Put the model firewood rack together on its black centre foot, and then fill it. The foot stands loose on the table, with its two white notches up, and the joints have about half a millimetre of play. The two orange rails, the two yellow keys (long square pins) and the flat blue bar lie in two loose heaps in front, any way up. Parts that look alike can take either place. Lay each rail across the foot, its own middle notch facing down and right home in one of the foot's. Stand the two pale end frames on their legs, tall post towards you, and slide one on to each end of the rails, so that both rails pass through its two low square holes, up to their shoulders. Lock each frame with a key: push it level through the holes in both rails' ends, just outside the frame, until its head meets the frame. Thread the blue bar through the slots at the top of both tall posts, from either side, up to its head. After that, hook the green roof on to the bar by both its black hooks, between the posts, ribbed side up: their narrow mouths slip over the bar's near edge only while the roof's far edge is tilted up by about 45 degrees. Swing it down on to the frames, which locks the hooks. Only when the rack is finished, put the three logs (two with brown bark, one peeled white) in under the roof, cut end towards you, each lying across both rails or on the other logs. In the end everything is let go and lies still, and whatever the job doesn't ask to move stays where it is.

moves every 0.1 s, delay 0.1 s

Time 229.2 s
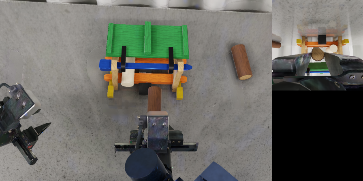C569 R512688306503549587400499504032 L450684302557569545438500578036

R493500502
R493499502
R493499502
R493499503
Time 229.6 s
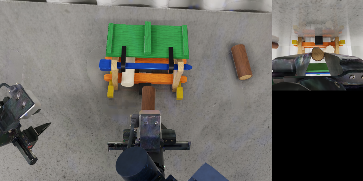C569 R509689307503549587400499504032 L450684302557569545438500578036

R494499502500501500490
R496498502
R498498501
R499497501
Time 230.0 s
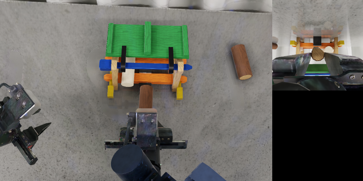C569 R508689308504550587400500505032 L450684302557569545438500578036

R498497501
R498497501
R498497501
R498497501
R498497501
R498498500
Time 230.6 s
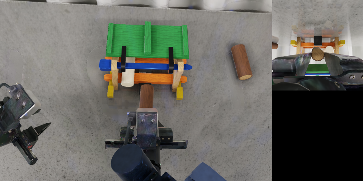C569 R508689308505550587400500506032 L450684302557569545438500578036

R498498500
R498498500
R498498500
R498498500
R498499500
R498499500
R498499500
R498499500
R498499500
hold
R498500509502500500490
R498502517504500500490
R500500500500500500490
R500500500500500500490
R502502489
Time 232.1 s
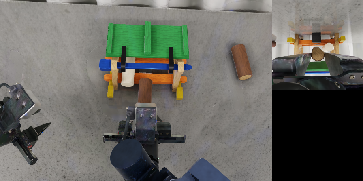C569 R507687311504546589400498506032 L450684302557569545438500578036

R503504488497500498490
R501504492
R500504494
R499503495
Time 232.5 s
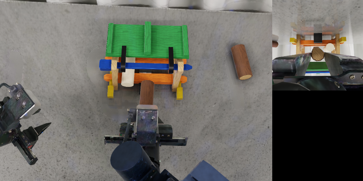C569 R508687310506547588400499507032 L450684302557569545438500578036

R499503495
R501500495499497499490
R502497495499495500490
R506494498500492500490
R513494501500491500490
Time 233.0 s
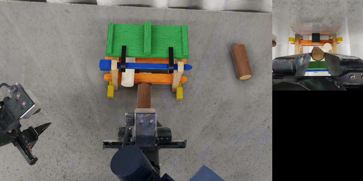C569 R506686307500548588400498501032 L450684302557569545438500578036

R520496504500488499490
R521496504500484499490
R520497504500483499490
R517497504500485500490
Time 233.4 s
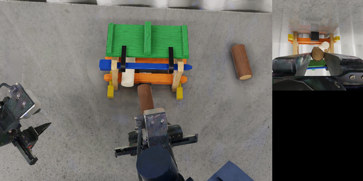C569 R510684307485548586401498484032 L450684302557569545438500578036

R515498503500487500490
R512499502500492499490
R512499502501494499490
R513500502500493500490
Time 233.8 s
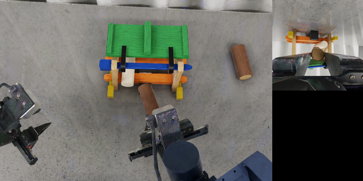C569 R512683307472548583405498469032 L450684302557569545438500578036

R516500502500491500490
R516499502500490499490
R512499502500494499490
R509500501
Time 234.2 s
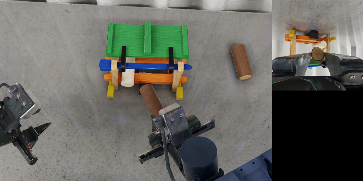C569 R515682308463548580409498459032 L450684302557569545438500578036

R508503500
R509503501
R509503501
R509503501
